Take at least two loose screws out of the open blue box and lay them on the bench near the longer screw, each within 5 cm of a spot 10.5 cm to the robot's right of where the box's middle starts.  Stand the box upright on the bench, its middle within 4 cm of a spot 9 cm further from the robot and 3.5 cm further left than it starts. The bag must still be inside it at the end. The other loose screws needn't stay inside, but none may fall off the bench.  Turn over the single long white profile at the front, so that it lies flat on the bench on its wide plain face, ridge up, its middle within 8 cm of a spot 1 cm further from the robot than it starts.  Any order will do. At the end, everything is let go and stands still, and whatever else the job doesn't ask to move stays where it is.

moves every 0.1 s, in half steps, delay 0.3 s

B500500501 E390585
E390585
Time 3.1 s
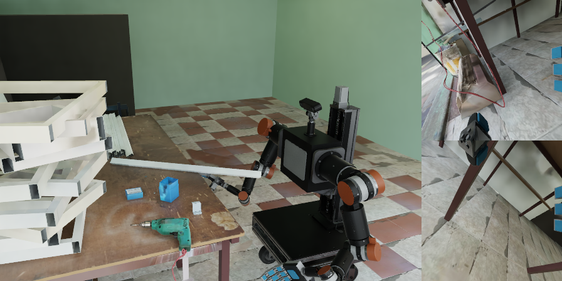C521 R479805819440570462549495413142e577776851 L582833605428539443441509580144e667782623 E495523

E432544
E482508
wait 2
R531470478506494508460 L500472500
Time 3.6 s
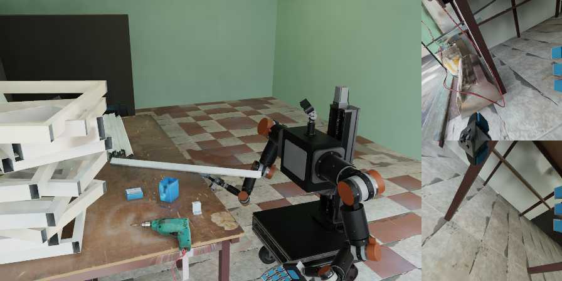C521 R479805819440570462549495413141e577776852 L582833605428539443441509580144e667782623 E478536

R562440457513488515460 L500444500
R569434450513484517485 L500434498
R569434450513484517480 L500436498
R568436454511486515500 L498438498
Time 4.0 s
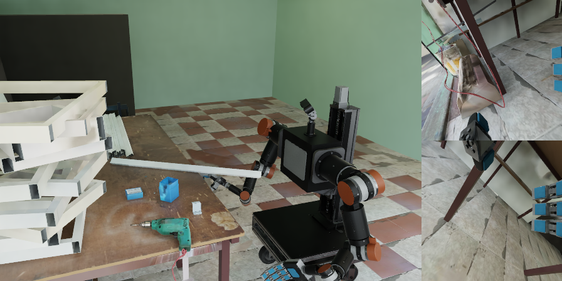C521 R485799814437568463552502415094e578776854 L582828605428539443441509580145e666782622 E478536

R564440455511486515505 L498440498
R566436452513486517500 L498440498
R570432452513484517500 L498442498
R569432450513484517500 L498442498e494492468
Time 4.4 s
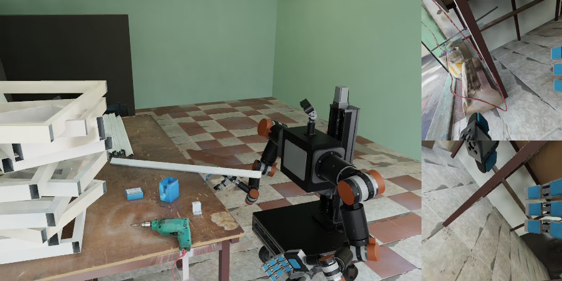C521 R502783802432563462561519423073e580777858 L582813605428539443441509580145e664781619 E478536

R569434450513486517500 L498440498e498488462
R569432450511484517500 L500438500
R569432450511484517500 L498436500
R569432450513484517500e502500500 L498434498e488482457
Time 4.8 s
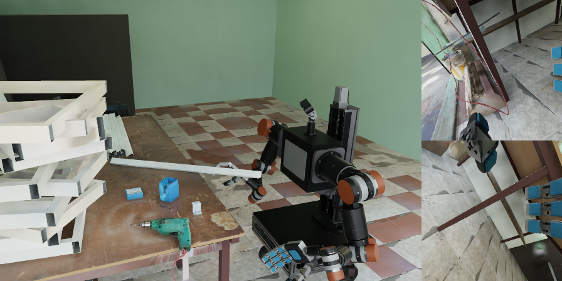C521 R515770793429559461565533432073e580776860 L582802605428540443441509580145e661780615 E478536

R569432450513484517500e502500498 L498434498e493478446
R570432452513486517500 L500436498
R569430450511484517500 L498434498
R566434452511484517500 L498434498e493448478
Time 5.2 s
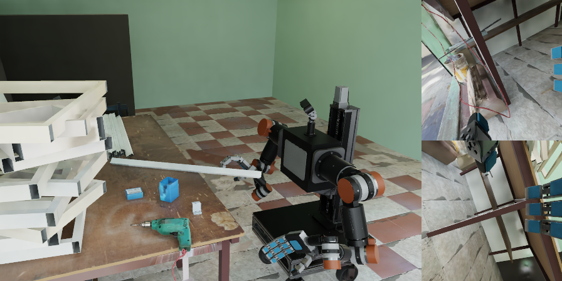C521 R530755782426553459567549444074e579775860 L582788605428540443441509580145e657776608 E478536

R564432455513486515500 L500432500e497440484
R566430452513486515500 L500434500
R569426450511486517500 L498434500
R568428452513486519500 L500436500e480446505
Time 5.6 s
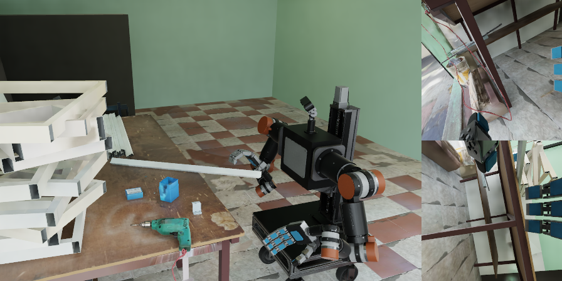C521 R545741772424548455565562456074e578770857 L582775605427540444442509581145e653768604 E478536

R564430455513484519500 L500436502e480444503
R550438465515482519500 L500434502
R523466485509490510500 L500460502
R502490500 L498486502e504488496
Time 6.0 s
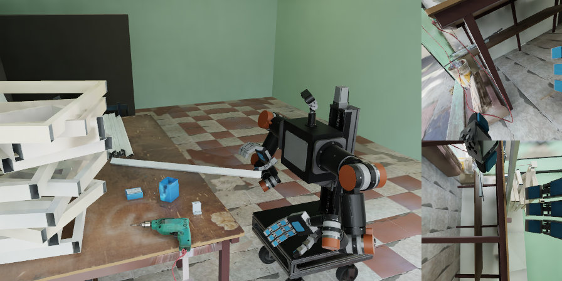C521 R559727761423542451560575470074e577760854 L582762605427540444442509581145e649758606 E478536

R500496500e500510502 L502496502e501502484
R502494500e496528504 L504496502e485512475
R500498500e492538504 Le471522478
Re490544505 Le463526478
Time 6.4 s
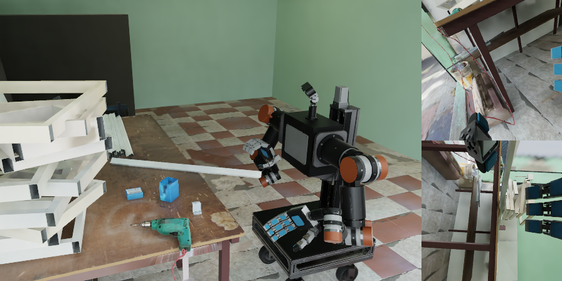C521 R562723760424541449558578476074e576752854 L581757605428539443441509581145e649751609 E478536

Re490546505 Le467528478
Re490546505 Le467528476
Re490546505 Le467528476
Re490546505 Le465528478
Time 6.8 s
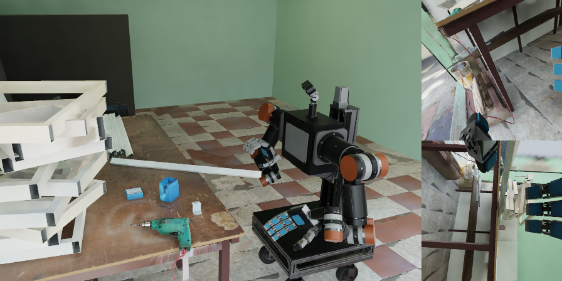C521 R562723760424541450558578476074e577750854 L581757605428539443441509581145e651749609 E478536

Re490546505 Le463528478
Re490546505 Le463528476
Re488546505 Le463528476
R502494498504496506500 L500488500
R502488498507492510500 L500476500
R500486500509492512500 L498470500e513474479
R500482498509492512500 L500468500e525464475
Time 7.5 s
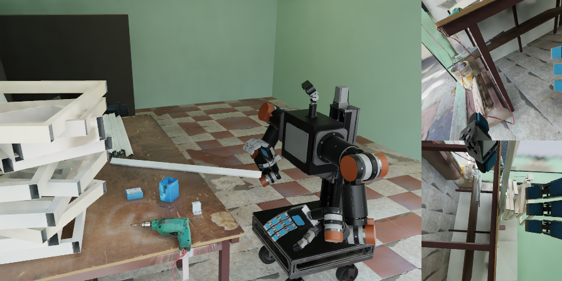C521 R562723759424540449557579478074e576748855 L582756605428539443442509581145e651748608 E478536

R500490500504494508500 L502482500
R500488500506494508500 L502478500
R502488498509492510500 L500474500e513474481
R502486500509492512500e485452511 L498470500e535458480
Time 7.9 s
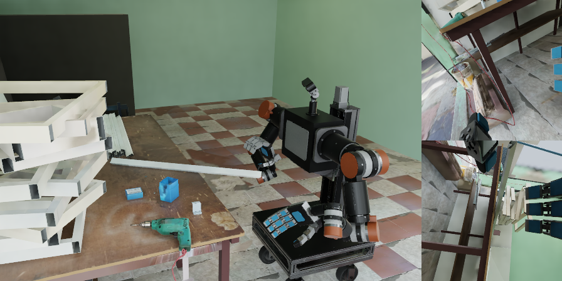C521 R562720759424537447552584485074e572743858 L582751605428539443442509581145e653743605 E478536

R502484500509492512500 L504470500
R500488500504496506500 L502478500
R500492498504494506500e488474505 L498480500e517476483
R502488498507492510500e488454505 L500474502e535458482
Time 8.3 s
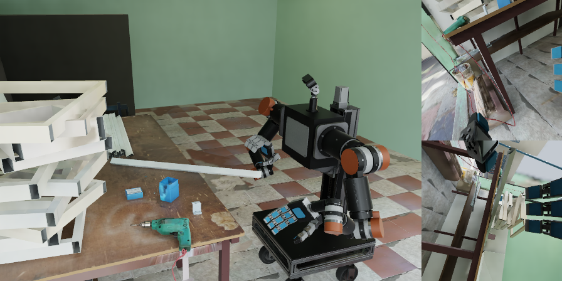C521 R563718759425535444546589493074e568736861 L582746605428540443442509581145e656738603 E478536

R500484500507494510500 L504470502
R500484498509492510500 L502468500
R500488498506494508500 L500478500e497484490
R500492500504496506500 L498480500e510476491
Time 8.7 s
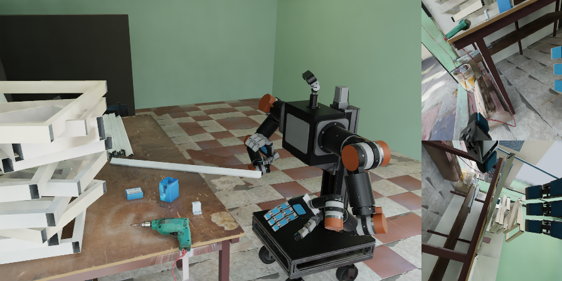C521 R563716758426533441540592500074e565728863 L582740605428539443442509581145e657732602 E478536

R502490500506494508500 L500474500
R500484498507492510500 L502468500
R500486498507492510500e486452501 L498470500e518460495
R500484500507494510500 L500472502e513466487
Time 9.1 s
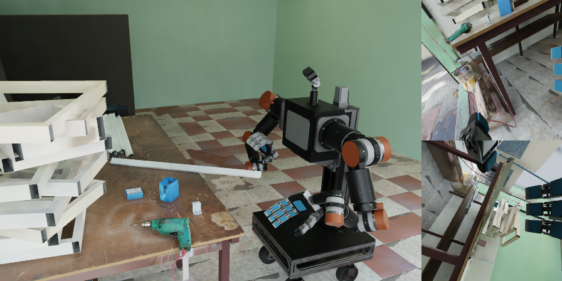C521 R564714758427532440536593505074e562722864 L582736605428540443442509581145e658727601 E478536

R500486500507494510500 L504474502
R500490498506494508500 L500476500
R502486498506494508500 L500476500e512468493
R502490500504494508500 L498478500e511476487
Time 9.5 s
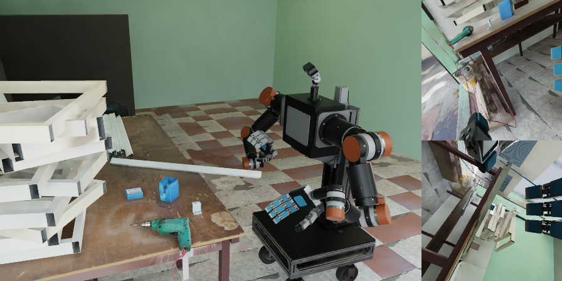C521 R564712758428529437529595512074e559714865 L582731605428539443442509581145e659721601 E478536

R500488500504494506500 L502480500
R500492500504496506500 L500482500
R500494500504498506500 L500484500
R500490498504496504500 L500484500e504484492
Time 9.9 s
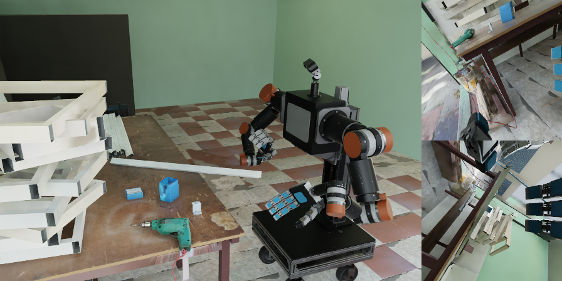C521 R564710757429528435523596517074e557708865 L582727605428539443442509581145e659717601 E478536

R500494498502496504500 L500488500e497494490
R500494500502496504500 L500490500
R502492500502496504500e494484502 L500488500e504486494
R500496500502498504500 L500490500
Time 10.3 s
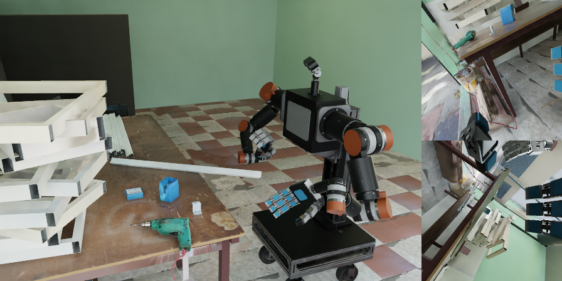C521 R564709757430527434519596520074e555705866 L582724605428539443442509581145e659715601 E478536

R500496500 L500492500
R500494500502498502500 L500492500
R500496500502498504500 L500492500e498494498
R500496500 L498492500e500494496
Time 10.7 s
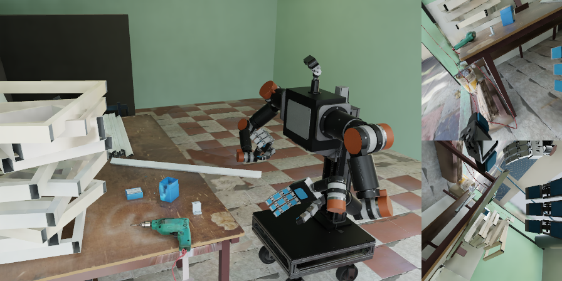C521 R565708757431527433517596522074e554702866 L582722605428539443442509581145e658713601 E478536

R500496500502498502500 L500494500
L500494502
R500494498502498502500 L502492502e515484489
R500496498 L500492500e513488483
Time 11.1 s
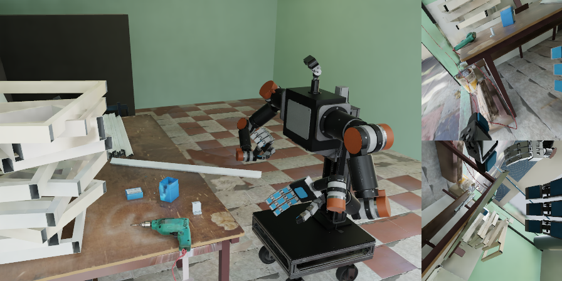C521 R565708757431527433515596523074e553701866 L582721605428539443442509581145e658712601 E478536

R500498500502498502500 L502494500
L500494500
R500500500502498504500 L500494500e502494498
L500494500e504494494
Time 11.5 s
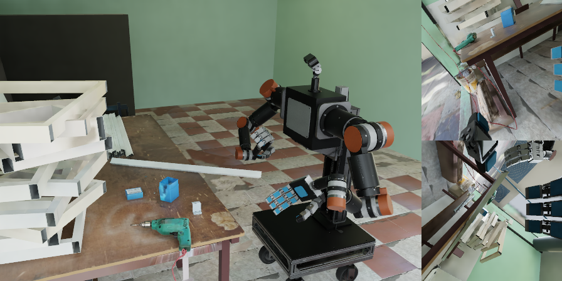C521 R565707757432527432514596524074e553699866 L582720605428539443442509581145e659710601 E478536

L502494500e490500495
R500502500502498502500e494490494 L498494500e502494498
Re494490494 L500496500e506494496
hold
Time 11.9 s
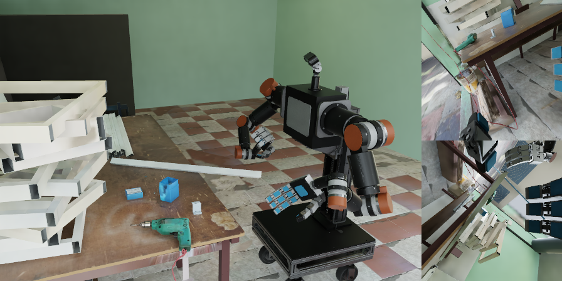C521 R565706757432527432512596525074e552697866 L582719605428539443441509581145e659709602 E478536

hold
hold
hold
hold
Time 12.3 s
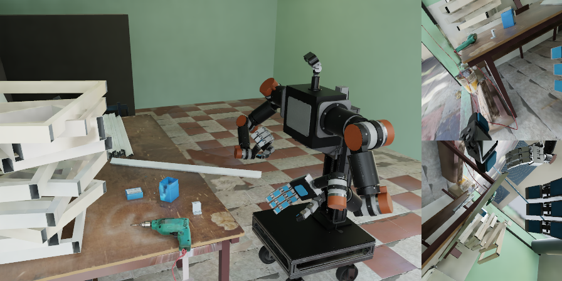C521 R565706757432526432511596526074e552696865 L582719605428539443441509581145e659709601 E478536

hold
hold
B501500506
B502500512
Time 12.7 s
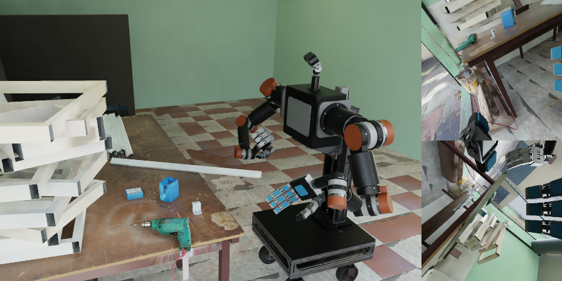C521 R565707757432527432511596526074e551696865 L582719605428539443441509580145e660709601 E478536

B503500516
B504500520
B505500522
B505500523
B505500523
B505500523
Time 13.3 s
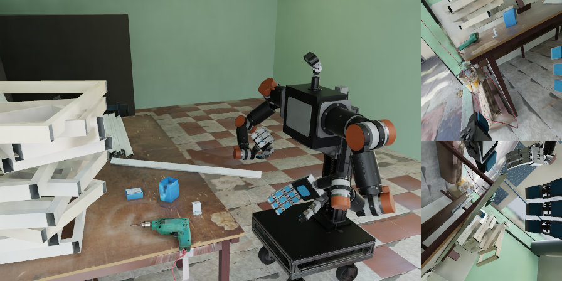C521 R564707754434527430510596526074e548696862 L585719603429539441439509579145e662709601 E478536

B505500524
B505500524
B505501524
B505501524
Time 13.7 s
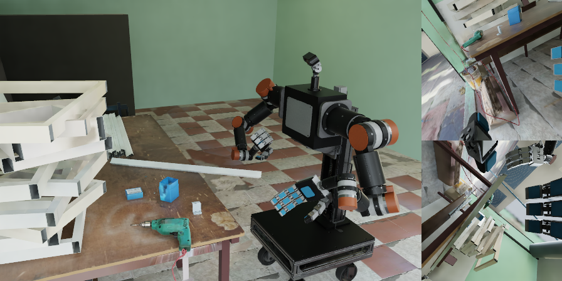C521 R563707751437527427509596527074e543696858 L590719600432539438436509577145e667709602 E478536

B505501523
B505501523
B506501524
B506501524
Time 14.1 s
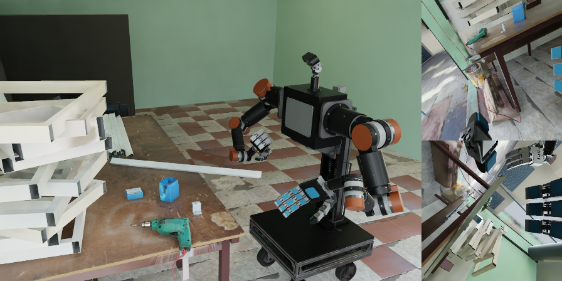C521 R562707746440527425508596527074e537696853 L596719597434539435433509574145e673709602 E478536

B506501524
B505501524
B505502524
B505502523
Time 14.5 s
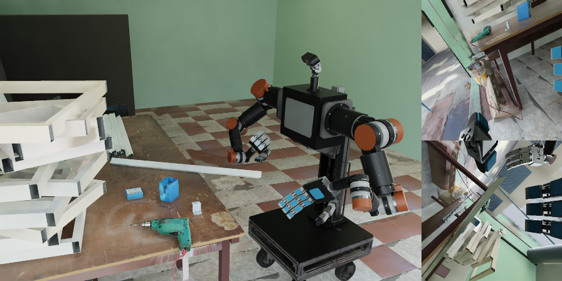C521 R561707743443527423507596527074e533696848 L600719595437539433430509571145e677709603 E478536

B505502523
B506501523
B506501524
B506501524
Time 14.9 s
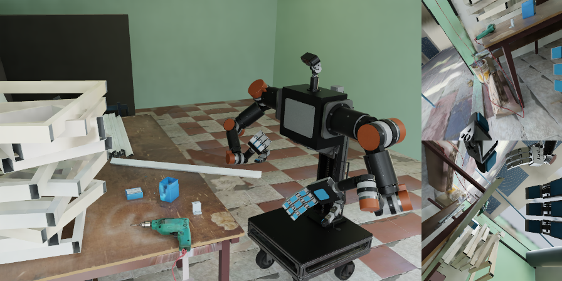C521 R561707739446527420506596528074e527696843 L606719593440539430427509568145e682709604 E478536

B505501524
B505502524
B505502524
B506502524
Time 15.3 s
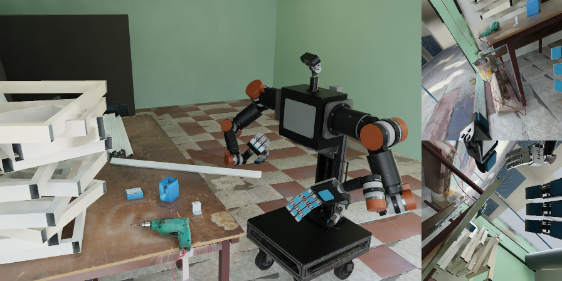C521 R560707735449526418505596528074e523696838 L610719591442539428425509566145e686709604 E478536

B506501524
B506501524
B506501524
B505501523
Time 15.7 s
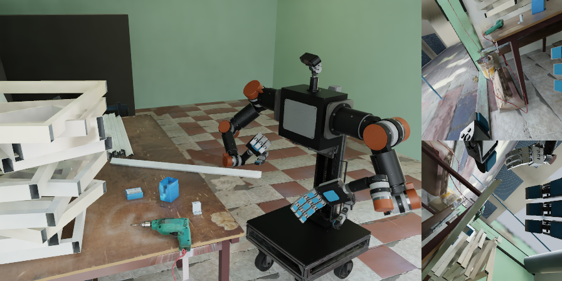C521 R560707731452526416504596528074e519696832 L616719589445539426423509563145e691709606 E478536

B505501523
B505501523
B506501524
B506501524
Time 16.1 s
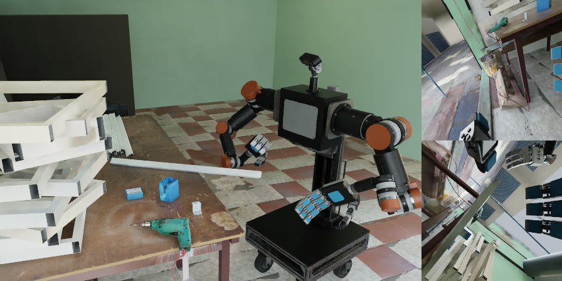C521 R560707727455526415503596528074e515696827 L621719587448539424420509559145e696709607 E478536

B506501524
B506501524
B505502524
B505502523
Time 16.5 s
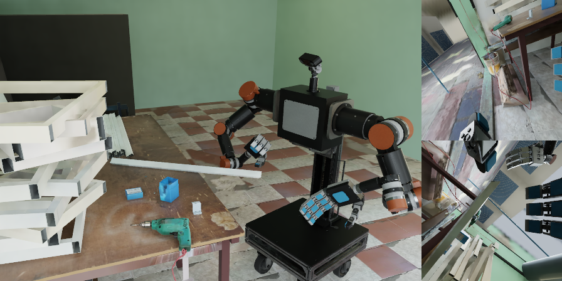C521 R560707723459526413502596528074e511696821 L627719586451539422418509556145e700709608 E478536

B505501523
B506501524
B506501524
B506501524
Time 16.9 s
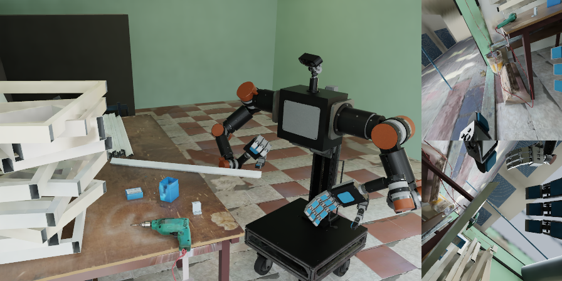C521 R560707719462526411501596528074e507696815 L632719585454539420416509553145e705709610 E478536

B506501524
B505501518
B504501512
B503501507
